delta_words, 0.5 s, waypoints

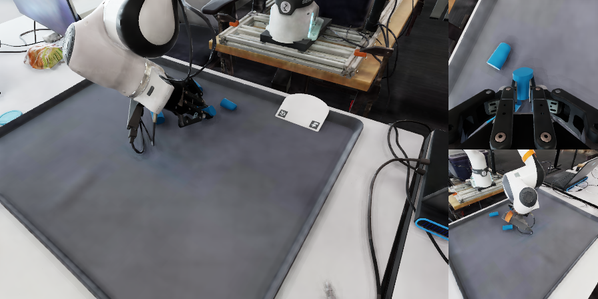R -73 446 570, 61 73 32, -5 44 -90, 17. Camera 474, -5 72 70, 100 6 0

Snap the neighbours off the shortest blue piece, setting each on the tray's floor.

R right 1 up 3 away 1 tipnear 1 ccw 1 tipright 1 close 17
